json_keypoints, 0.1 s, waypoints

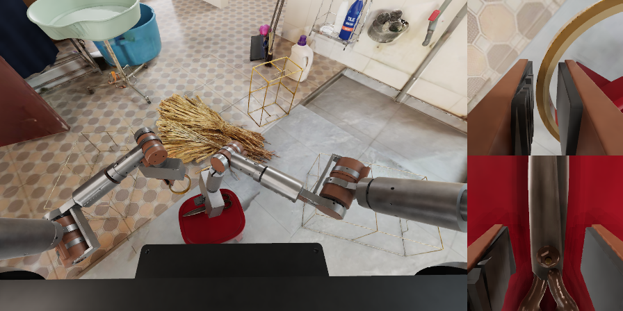R 438 99 184, -9 22 -97, 94 34 -1, 36. L 527 249 223, 0 1 -100, -10 -100 -1, 12. Base. Camera 155 -2 955, 56 -1 -83, -1 -100 0
{"right": {"points": [448.7, 72.2, 300.0, 411.4, 89.8, 183.9, 463.9, 108.6, 183.3]}, "left": {"points": [526.3, 247.7, 343.0, 525.3, 233.0, 222.8, 528.3, 264.4, 223.1]}, "base": [0.0, 0.0, 0.000]}

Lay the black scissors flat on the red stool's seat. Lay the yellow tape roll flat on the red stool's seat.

{"right": {"points": [449.3, 61.7, 335.9, 412.2, 80.2, 219.9, 464.5, 99.1, 219.5]}, "left": {"points": [487.6, 218.4, 343.0, 486.5, 208.5, 223.0, 488.6, 228.4, 223.0]}, "base": [0.0, 0.0, -0.001]}
